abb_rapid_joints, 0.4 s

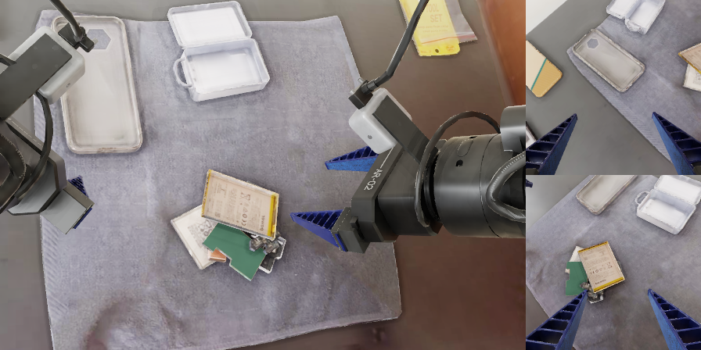R joints -11 -31 15 -118 -44 76 -104, 351 -121 86, 35 47 -81, 71 -69 -9, 79. L joints -12 32 -10 -112 41 70 112, 410 159 92, 47 -40 -79, -71 -70 -6, 103. Camera 141 201 711, 32 -37 -87, -17 -93 33
T_ROB_R: MoveAbsJ [-10.8,-31.0,15.0,-118.0,-44.0,76.4,-103.8], vmax, fine, tool0;
T_ROB_R: g_MoveTo 78.8;
T_ROB_L: MoveAbsJ [-12.3,31.7,-10.2,-111.6,41.3,70.2,111.5], vmax, fine, tool0;
T_ROB_L: g_MoveTo 103.4;

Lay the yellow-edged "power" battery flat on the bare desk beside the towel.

T_ROB_R: MoveAbsJ [-24.1,-30.7,19.4,-104.8,-52.7,82.5,-111.5], vmax, fine, tool0;
T_ROB_R: g_MoveTo 74.6;
T_ROB_L: MoveAbsJ [-20.3,33.4,-14.5,-105.5,48.1,75.6,118.6], vmax, fine, tool0;
